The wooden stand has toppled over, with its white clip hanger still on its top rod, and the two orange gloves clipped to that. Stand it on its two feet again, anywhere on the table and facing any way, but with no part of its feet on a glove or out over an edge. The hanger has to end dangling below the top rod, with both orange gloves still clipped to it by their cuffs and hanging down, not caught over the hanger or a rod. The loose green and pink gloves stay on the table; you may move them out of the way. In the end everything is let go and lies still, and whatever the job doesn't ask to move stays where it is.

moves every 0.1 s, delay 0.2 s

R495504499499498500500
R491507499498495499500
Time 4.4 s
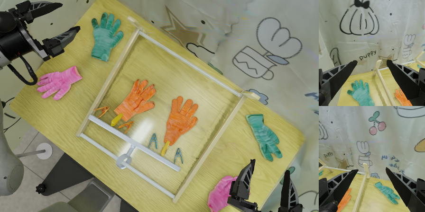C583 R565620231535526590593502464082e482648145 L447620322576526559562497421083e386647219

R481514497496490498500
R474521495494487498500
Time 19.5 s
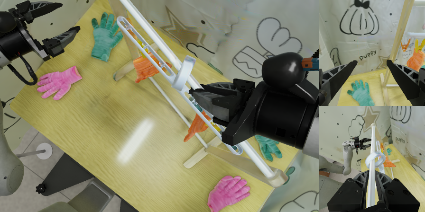C583 R515586269426558535566550556014e535543172 L447620322576526559562497421083e386647219

R499508502500499499490e503507503
R497508500e503506501
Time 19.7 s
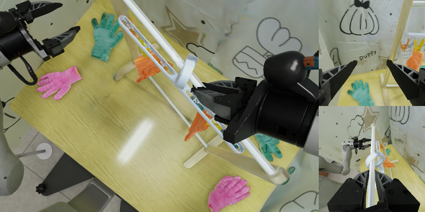C583 R516587270427558536567548556014e535543172 L447620322576526559562497421083e386647219

R495507499
R495507498
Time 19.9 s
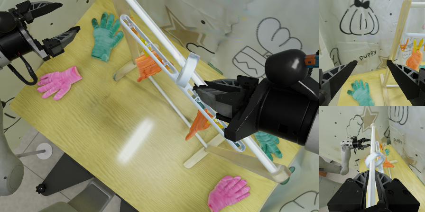C583 R517587270428559537567547557014e535544172 L447620322576526559562497421083e386647219

R495507498
R495507498
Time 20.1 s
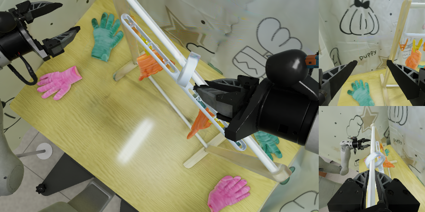C583 R517587270428559537568547557014e535545172 L447620322576526559562497421083e386647219

R495507498
R495507498
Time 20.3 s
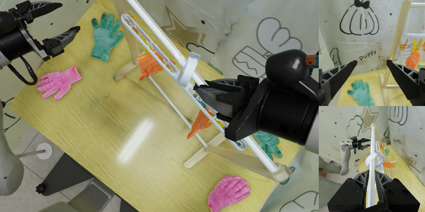C583 R517587270428559537567547557014e535545172 L447620322576526559562497421083e386647219

R495507498
R499507501
R503507505
R507506508
R508505508
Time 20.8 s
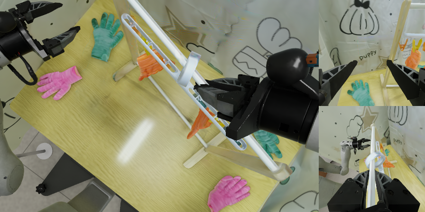C583 R517587271428558537567547557014e535545174 L447620322576526559562497421083e386647219

R504504505499499500529
R500503502499499500529
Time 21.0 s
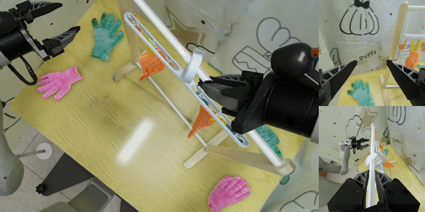C583 R519588272427559536567548557014e535546177 L447620322576526559562497421083e386647219

R498503500499499500522
R498502500500500500505
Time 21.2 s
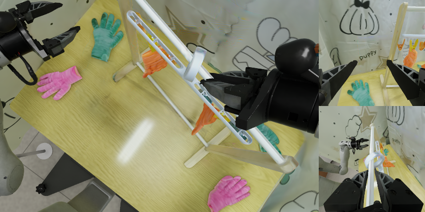C583 R520588273427559535567548557028e534547179 L447620322576526559562497421083e386647219

R498502500
R497501499
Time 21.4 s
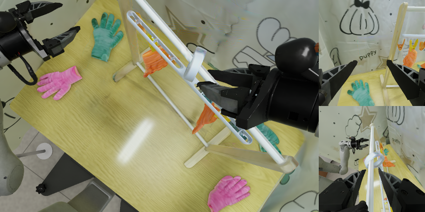C583 R520588273428559535567548557041e534547179 L447620322576526559562497421083e386647219

R498500500
R503494500502501502500
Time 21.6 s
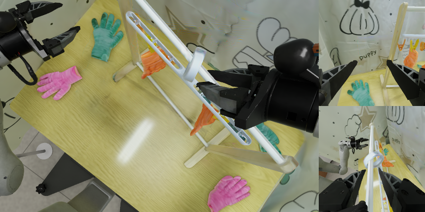C583 R520589273428559535567548557041e534547179 L447620322576526559562497421083e386647219

R508488500504503504500
R517479501507506506508
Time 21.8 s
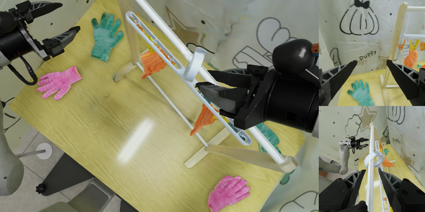C583 R520588273427559535567548557041e534547178 L447620322576526559562497421083e386647219

R521473502509507508508
R523470501510507509505e511512484
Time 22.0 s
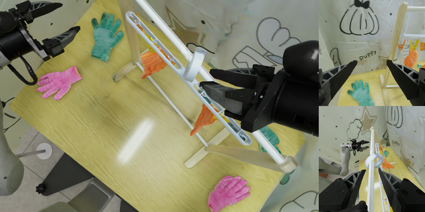C583 R522585273426555539566548557043e535547177 L447620322576526559562497421083e386647219

R523471501510508509500e511514484
R514483501506505506500
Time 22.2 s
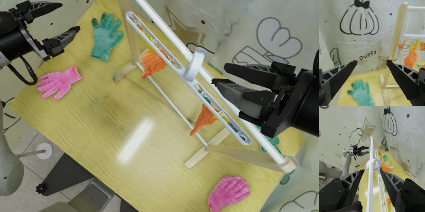C583 R526579274425547547566548557048e537549174 L447620322576526559562497421083e386647219

R504496500
hold
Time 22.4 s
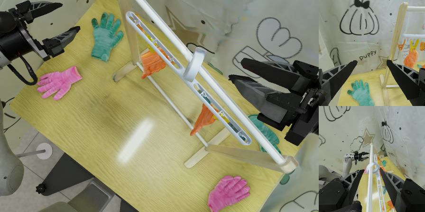C583 R531574274425540553567548557049e539551171 L447620322576526559562497421083e386647219

hold
hold
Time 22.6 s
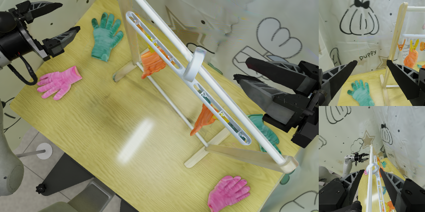C583 R531573274425539554566548557049e539552171 L447620322576526559562497421083e386647219

hold
hold
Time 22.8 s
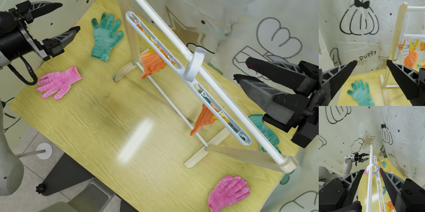C583 R531573274425539554566548557049e539552171 L447620322576526559562497421083e386647219

hold
hold
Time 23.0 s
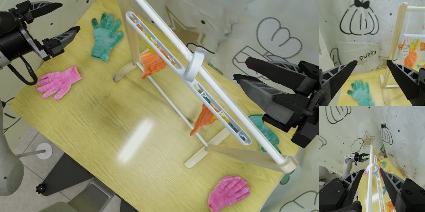C583 R531573274425539554566548557049e539552171 L447620322576526559562497421083e386647219

hold
hold
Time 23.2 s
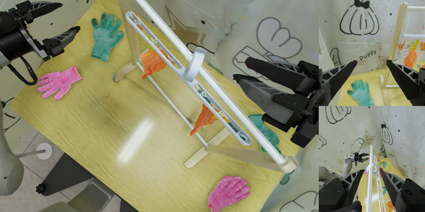C583 R531573274425539554566548557049e539552171 L447620322576526559562497421083e386647219

hold
hold
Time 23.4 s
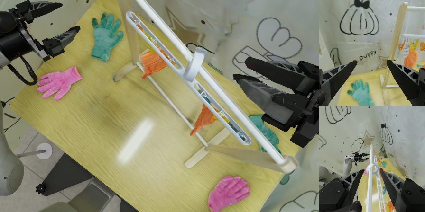C583 R531573274425539554566548557049e539552171 L447620322576526559562497421083e386647219

hold
hold
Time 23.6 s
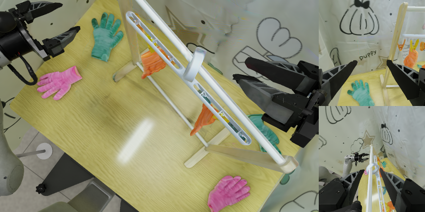C583 R531573274425539554566548557049e539552171 L447620322576526559562497421083e386647219

done
